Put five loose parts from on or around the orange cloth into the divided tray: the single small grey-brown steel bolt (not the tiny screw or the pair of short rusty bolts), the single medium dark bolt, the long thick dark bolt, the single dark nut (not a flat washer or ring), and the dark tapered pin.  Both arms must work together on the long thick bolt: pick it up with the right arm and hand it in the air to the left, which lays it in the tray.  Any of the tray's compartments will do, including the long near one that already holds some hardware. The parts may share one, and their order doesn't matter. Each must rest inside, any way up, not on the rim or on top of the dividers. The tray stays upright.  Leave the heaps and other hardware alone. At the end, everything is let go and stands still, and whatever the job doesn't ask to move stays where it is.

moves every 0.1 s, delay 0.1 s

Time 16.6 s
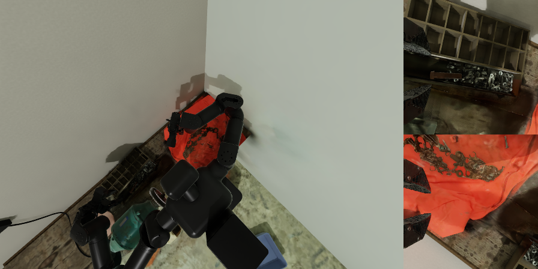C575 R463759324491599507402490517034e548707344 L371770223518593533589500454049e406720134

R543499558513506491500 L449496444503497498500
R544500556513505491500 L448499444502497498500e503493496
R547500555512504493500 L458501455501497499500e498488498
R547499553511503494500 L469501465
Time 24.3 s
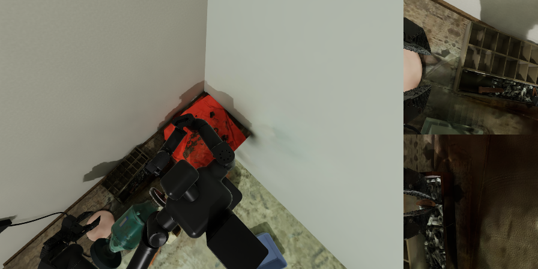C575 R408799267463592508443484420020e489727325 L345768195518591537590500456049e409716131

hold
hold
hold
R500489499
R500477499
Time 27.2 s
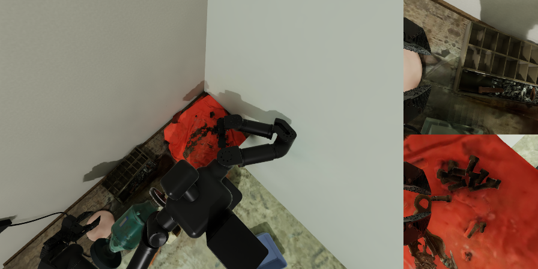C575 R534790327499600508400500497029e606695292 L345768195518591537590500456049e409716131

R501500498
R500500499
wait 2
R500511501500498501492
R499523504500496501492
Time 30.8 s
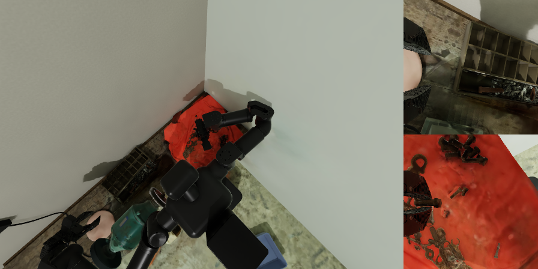C575 R505781313511599495406509468011e581702327 L345768195518591537590500456049e409716131

R430498465494483499490
R431498464495483500490
R431498464495484502490e413523513
R431499464495486503490e418518503
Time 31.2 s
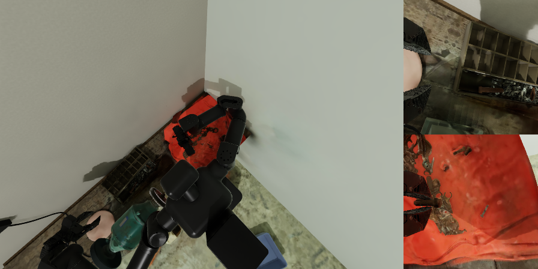C575 R478781300514599490416507447012e547712343 L345768195518591537590500456049e409716131

R433500462494488504490
R434500463495489506490
R434500464495490508490
R434500465495491509490
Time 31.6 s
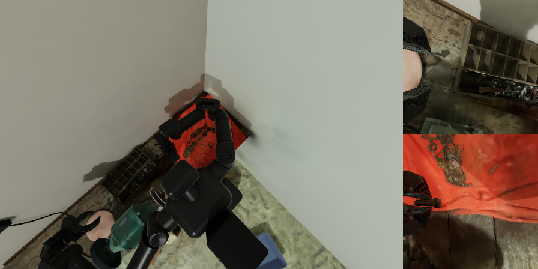C575 R451781286509598485425496434012e518718341 L345768195518591537590500456049e409716131

R433500465494493510490e448501480
R433500464494495510490e452502477
R435503466495496510490
R436505464495496511490
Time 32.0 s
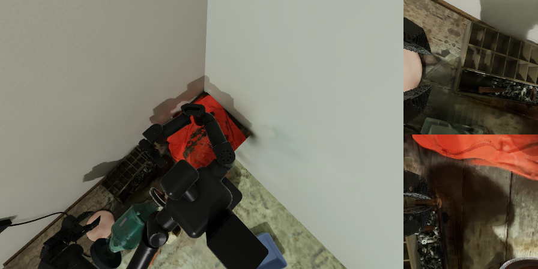C575 R423781273496597477433480429012e498720333 L345768195518591537590500456049e409716131

R441515467495497509490
R446524468495497508490
R470534480497499504490
R493539491
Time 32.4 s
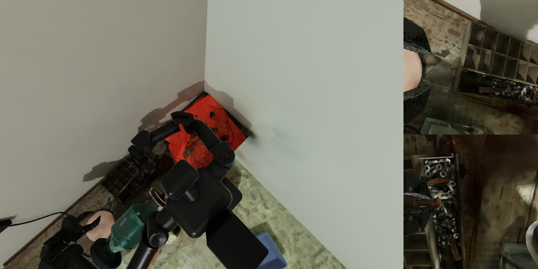C575 R400788262483594470439466428012e485723322 L345768195518591537590500456049e409716131

R502532498
R502522498
R501510497
R502504498
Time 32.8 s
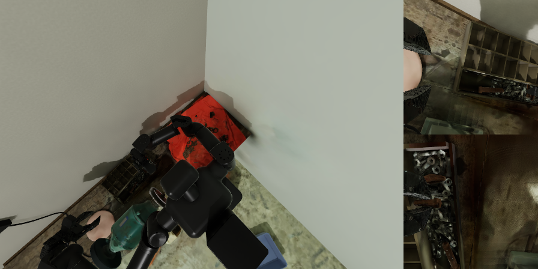C575 R399798261483594469439466429012e484728319 L345768195518591537590500456049e409716131

R501501498
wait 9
R500500500500499501514
R500500500500500501508
R500500501500500500506
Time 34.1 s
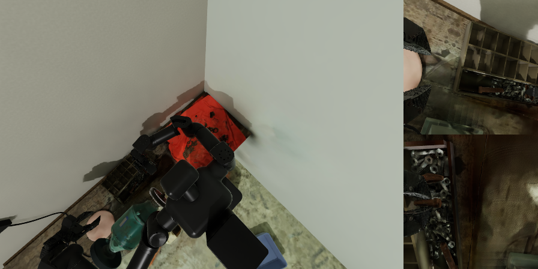C575 R399799260483594469440465428015e484728319 L345768195518591537590500456049e409716131

R500500502
R500500503
hold
hold
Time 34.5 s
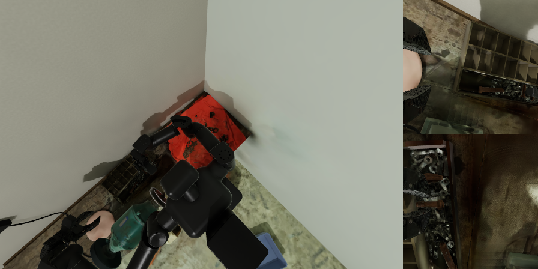C575 R399799260483594469440465428018e484728319 L345768195518591537590500456049e409716131

R500488501
R500477501
R508462513501504500515
R517455526501508500515
R530465543502511500511
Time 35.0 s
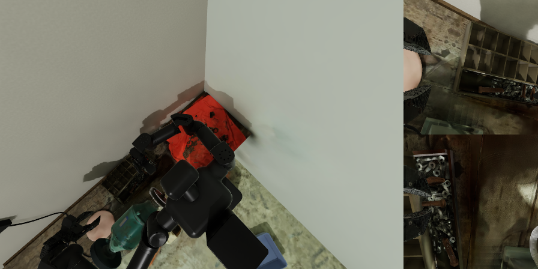C575 R402789262484594471437467430025e487725323 L345768195518591537590500456049e409716131

R539480553503513499500
R545492558503516498500
R546496557502517497500e561508525
R548499557503518497500e562509518
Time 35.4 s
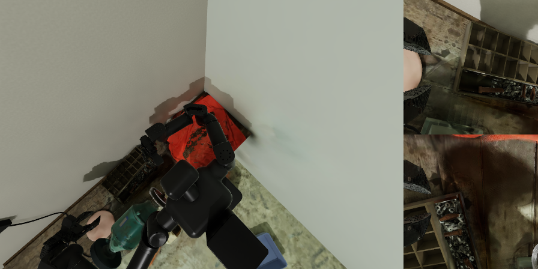C575 R418782282481596478424472442032e506722336 L345768195518591537590500456049e409716131

R547501555503520497500
R548501555503521496500
R547500557504521496500
R547499557504522496500
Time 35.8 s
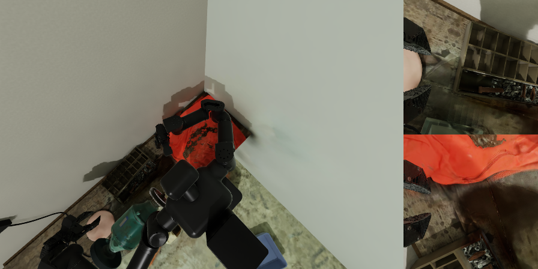C575 R437782304481597488409478465032e529723342 L345768195518591537590500456049e409716131

R548499557504522495500
R549500556504522494500
R548500556504523494500e544491494
R548499555503522494500e541491492
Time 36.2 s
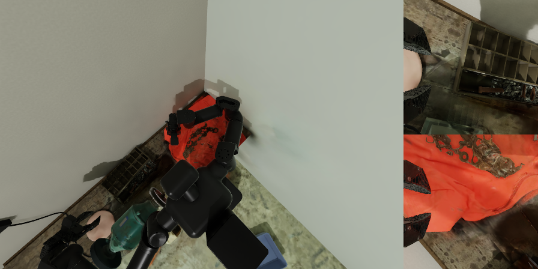C575 R456782327487599499401487494032e549718342 L345768195518591537590500456049e409716131

R548500555503521495500
R549501556503521494500
R550502556503520494500
R547511554502518495500
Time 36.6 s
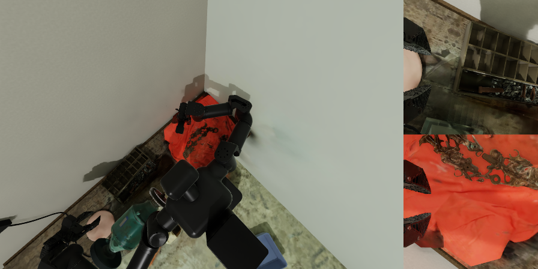C575 R475782348496600506403494522032e563714339 L345768195518591537590500456049e409716131

R546519553502516495500
R537522539501512496500
R527522527500508497500
R515513513500503498500
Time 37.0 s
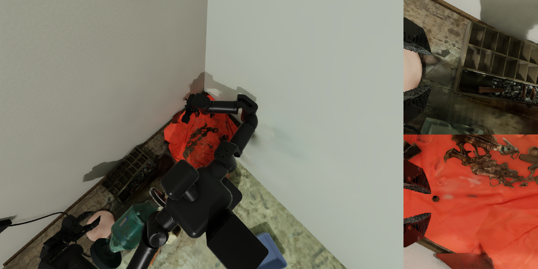C575 R490789366502600508408499540032e569711336 L345768195518591537590500456049e409716131

R507505506
R502500502
R501500502
R501500502
